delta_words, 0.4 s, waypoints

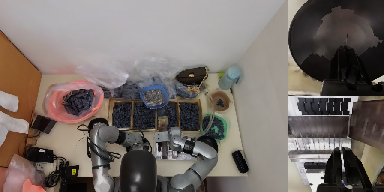R 145 1093 201, 1 100 -2, 1 2 100, 4. L -35 1105 175, 0 100 -2, -98 0 -21, 1. Camera 1120, 0 92 39, 100 0 0

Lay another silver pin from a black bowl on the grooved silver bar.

R away 2 tipaway 0 open 1 L right 2 up 2 cw 1 close 1
